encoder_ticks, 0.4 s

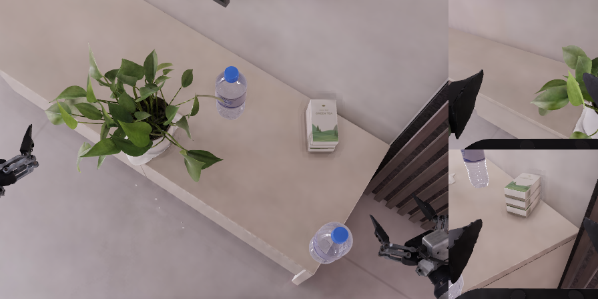R joints -117 80 65 123 27 3 -36, 296 -335 137, 93 25 -27, 25 -97 -2, 92. L joints 73 -45 -51 -119 -49 34 8, 544 339 287, 93 -24 -28, -26 -97 0, 92. Camera 129 30 1197, 31 -6 -95, -20 -98 0
715,2954,2784,3453,2353,2079,1637,92,2882,1532,1472,692,1492,2440,2139,92

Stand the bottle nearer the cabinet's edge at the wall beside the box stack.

663,2893,2832,3480,2419,2081,1578,81,2882,1532,1472,692,1492,2440,2139,92
